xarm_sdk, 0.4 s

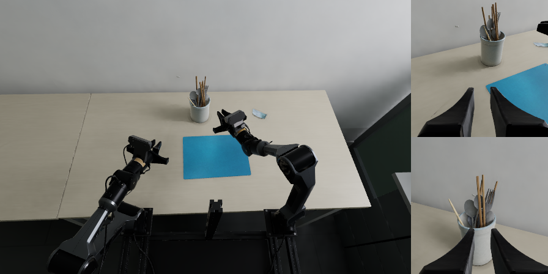R 426 -52 211, 86 50 -13, 50 -87 -5, 18. L 247 214 246, 86 -31 -42, -34 -94 0, 19. Camera -188 39 1046, 51 -2 -86, 0 -100 2
right.set_servo_cartesian([426.0, -52.5, 211.3, -157.2, -82.1, 7.3])
right.set_gripper_position(151)
left.set_servo_cartesian([247.0, 214.2, 245.7, 179.6, -65.5, -19.3])
left.set_gripper_position(158)

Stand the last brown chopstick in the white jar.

finish()
